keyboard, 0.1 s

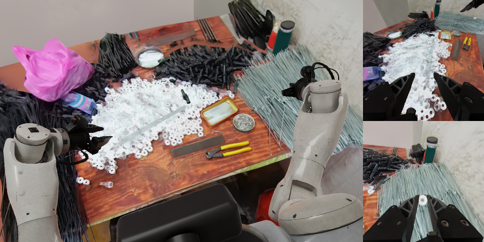R 391 759 651, 3 62 78, 98 -16 8, 20. L -296 760 462, 53 67 53, 71 0 -71, 45. Camera 882, -4 83 56, 100 4 0

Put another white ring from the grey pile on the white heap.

R> a25 w1 k1 q2 x13
